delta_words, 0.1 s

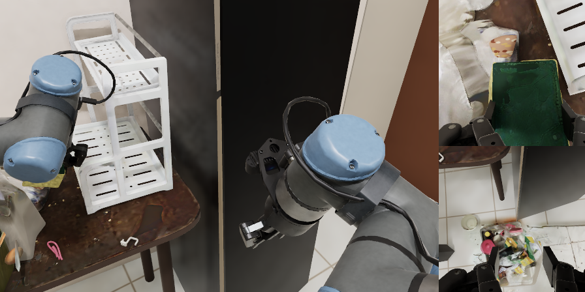R 83 508 438, -17 91 38, 91 0 41, 48. L -375 512 639, -39 86 33, 92 34 21, 62. Camera 698, 0 58 81, 100 0 0

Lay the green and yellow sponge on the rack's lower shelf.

R tipaway 0 close 1 L left 19 down 1 away 33 tipnear 5 cw 19 tipleft 4 close 40
